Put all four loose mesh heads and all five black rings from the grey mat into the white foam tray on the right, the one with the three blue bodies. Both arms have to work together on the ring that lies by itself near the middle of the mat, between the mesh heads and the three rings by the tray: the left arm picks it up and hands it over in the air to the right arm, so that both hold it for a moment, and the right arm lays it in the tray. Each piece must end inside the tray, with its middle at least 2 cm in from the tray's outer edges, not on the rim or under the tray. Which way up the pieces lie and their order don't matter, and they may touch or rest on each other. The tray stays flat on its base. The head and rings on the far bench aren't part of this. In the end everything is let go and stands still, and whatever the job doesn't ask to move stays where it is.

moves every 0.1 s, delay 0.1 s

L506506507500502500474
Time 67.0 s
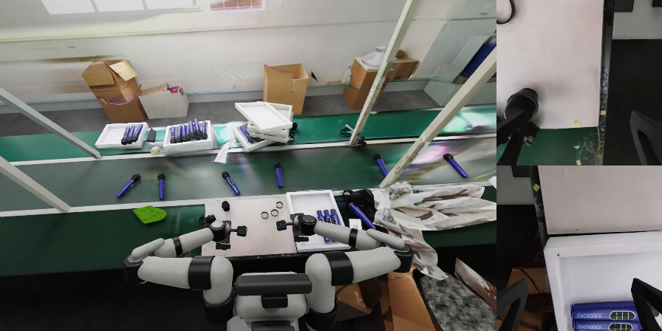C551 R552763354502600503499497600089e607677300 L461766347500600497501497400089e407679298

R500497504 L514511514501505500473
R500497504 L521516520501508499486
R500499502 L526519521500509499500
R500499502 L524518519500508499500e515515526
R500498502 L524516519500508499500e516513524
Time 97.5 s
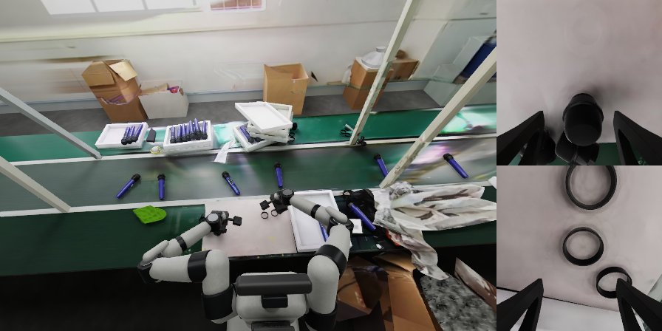C551 R533786400499600499468500595063e579697331 L454780371501600501492501400060e407700301

R496504502 L492500500
R497504502 L492500500500498500500
R497505502501499500500 L491500500
R496504502 L493501500
R496504502 L493501500500498500500
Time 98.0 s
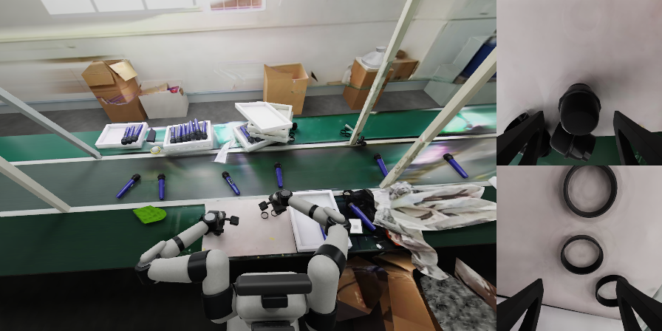C551 R532788399500600499468501595063e577699332 L450780370500600500494500400060e406698300

R496503502501498500500 L494501500
R497503502 L493500500499498501500
R497503502 L494500500
R497502502 L496500500
R498501503 L498500500
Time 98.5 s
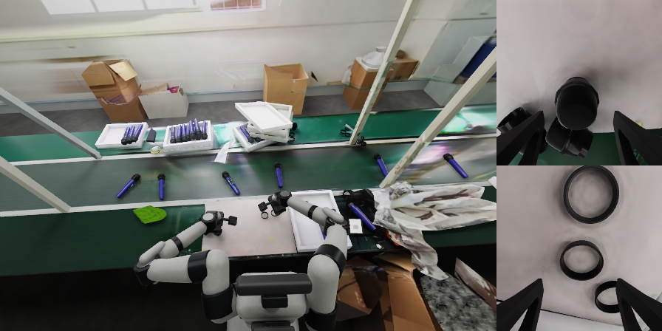C551 R531790399500600498467501594063e577699332 L448781370500600499495499400060e406698299

R499501503 L498499501
R499500503
R498500501
hold
hold
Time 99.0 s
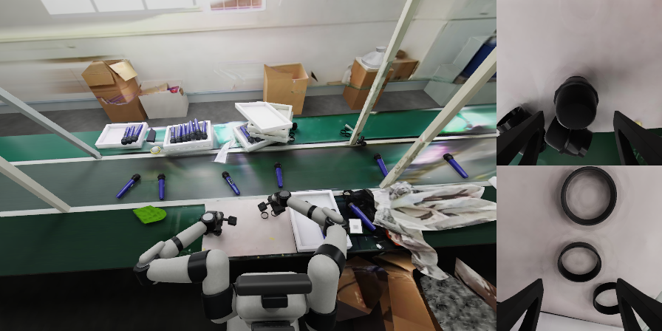C551 R531790400500600500466500594063e576701332 L448781370500600499496499400062e406698299

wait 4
R499508499 L495508502500500500509
R498515499 L491515503500500500509
R498513498 L493514502500500499506
R498508498 L501514499
R499505500 L504513501
R501505501 L504513501
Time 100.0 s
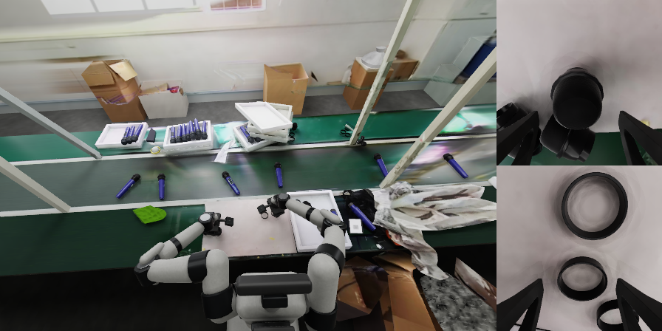C551 R530795399500600499466500594063e575703332 L444787370500600498497498400069e406700299

R501505501 L505511501
R501505500 L505509501
R500503500 L505508500
R500501501 L505507500
R500502501 L505507500
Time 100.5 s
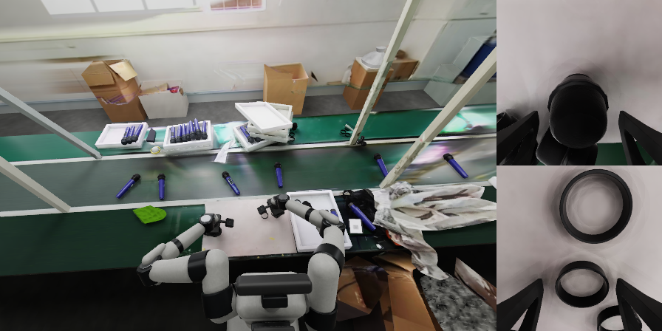C551 R530797399500600499466501594063e574704332 L444790370500600498497498400069e406702299

R500502501 L504508500
R500502500 L504507500
L505505500
L505503501
L505502501
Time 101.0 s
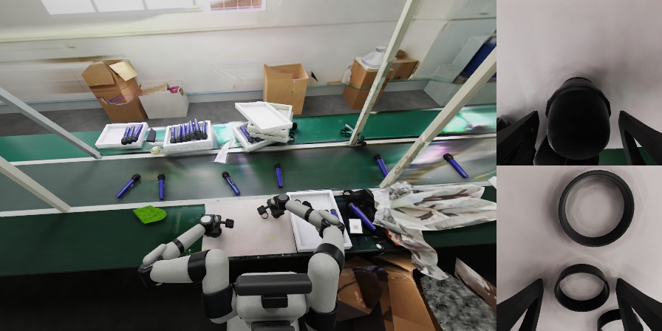C551 R530798399500600499466501594063e574704332 L444792371500600498497498400069e407704299

L504502500
L504502500
L504502500
L504501500
L502501500
hold
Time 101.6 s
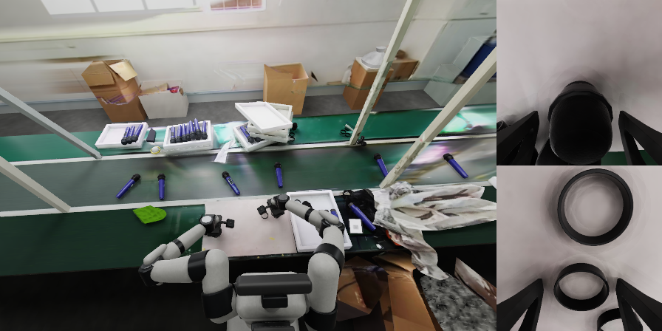C551 R530798399500600499466501594063e574704332 L445792371500600499496499400069e407704299

hold
hold
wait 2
R500500500500500500468 L500500500500500500467
R500500500500500500468 L500500500500500500467
R500500500500500500482 L500500500500500500481
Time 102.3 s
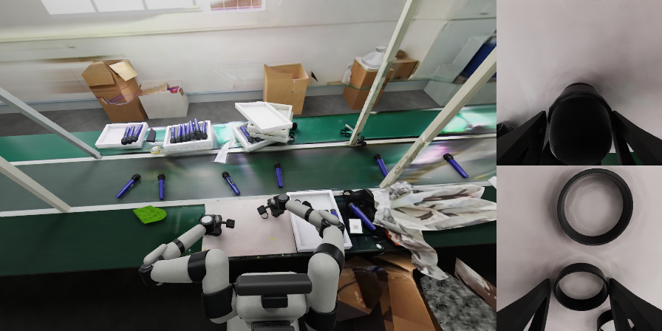C551 R530798399500600499466501594041e574704332 L445792371500600499496499400049e407704299

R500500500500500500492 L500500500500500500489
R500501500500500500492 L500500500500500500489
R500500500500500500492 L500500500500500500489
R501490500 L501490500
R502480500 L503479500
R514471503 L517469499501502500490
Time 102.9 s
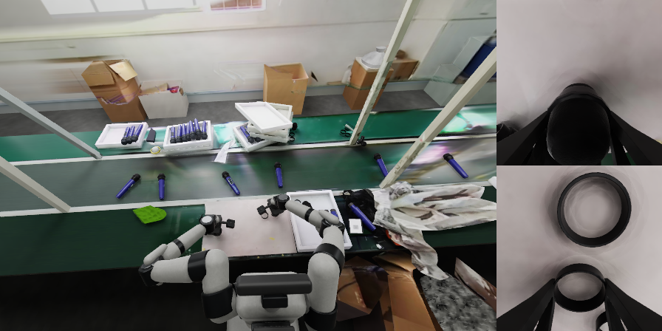C551 R528795399498600500464499593041e575702332 L446791370501600499495499400049e407703300

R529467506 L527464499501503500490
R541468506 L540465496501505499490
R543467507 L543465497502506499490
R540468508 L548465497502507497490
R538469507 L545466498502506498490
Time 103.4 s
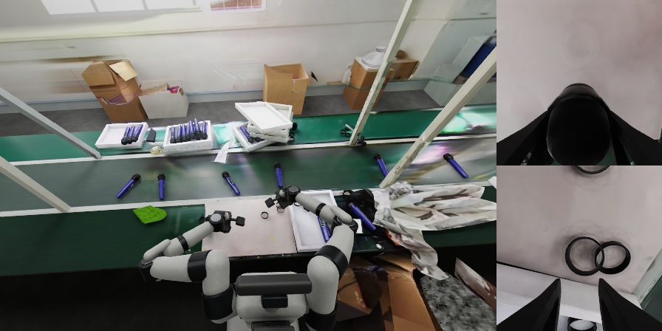C551 R544779403499600500465499594030e583693329 L464775368503600500487501401049e409700303

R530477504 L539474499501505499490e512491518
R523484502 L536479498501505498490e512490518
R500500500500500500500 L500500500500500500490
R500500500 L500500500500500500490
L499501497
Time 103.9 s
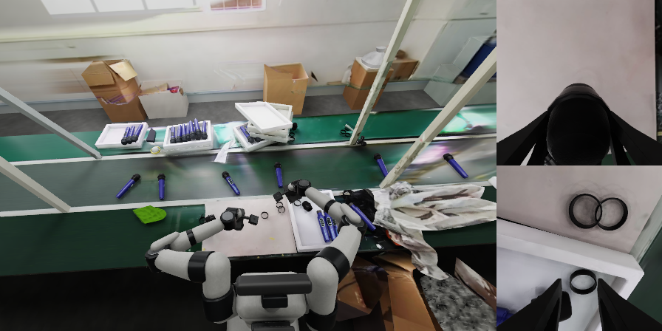C551 R551773406499600501465499594031e586689327 L474769368504600501482502402049e412698309

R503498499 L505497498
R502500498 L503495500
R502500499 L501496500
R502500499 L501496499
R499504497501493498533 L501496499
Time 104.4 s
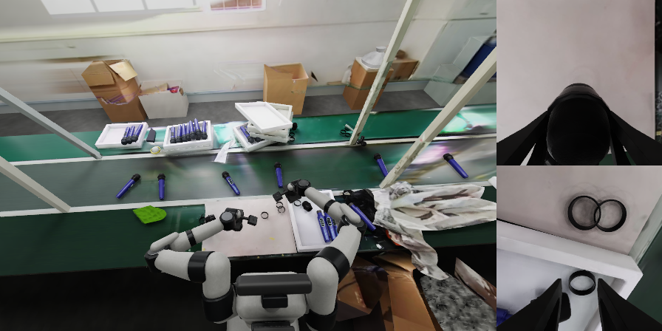C551 R551773406500600501463499593037e586689327 L476769367504600501481501402049e412698309

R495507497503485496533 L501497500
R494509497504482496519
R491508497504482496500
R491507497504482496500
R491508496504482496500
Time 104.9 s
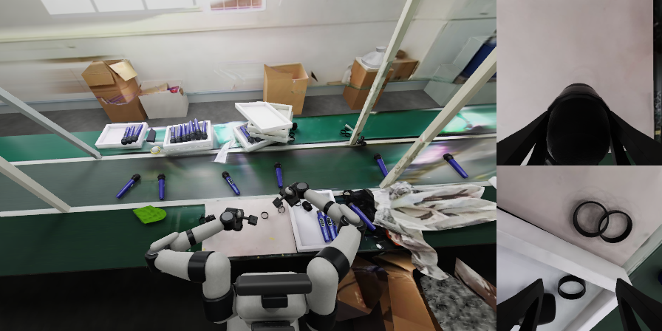C551 R549777404505600507440497580062e586689327 L476769367504600501481501402049e412698309

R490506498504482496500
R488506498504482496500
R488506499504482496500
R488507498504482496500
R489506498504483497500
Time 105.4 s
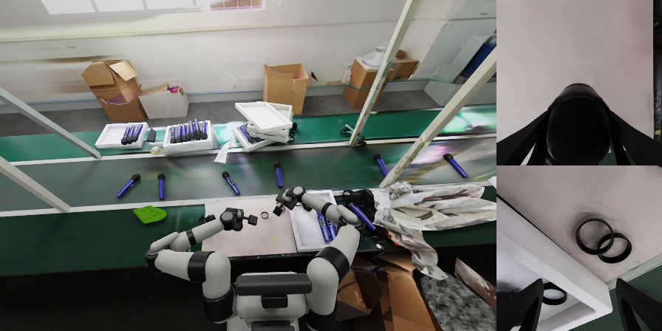C551 R545781403509598516418498557062e585690328 L476769367504600501482501402049e412698309

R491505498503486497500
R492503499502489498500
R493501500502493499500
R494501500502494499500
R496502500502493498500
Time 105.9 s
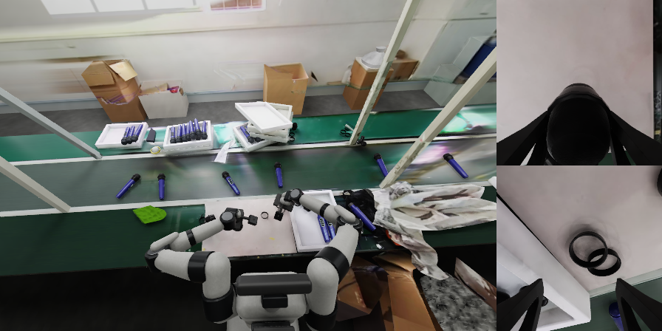C551 R543783402509597522409499541062e584690328 L476769367504600501482501402049e412698309

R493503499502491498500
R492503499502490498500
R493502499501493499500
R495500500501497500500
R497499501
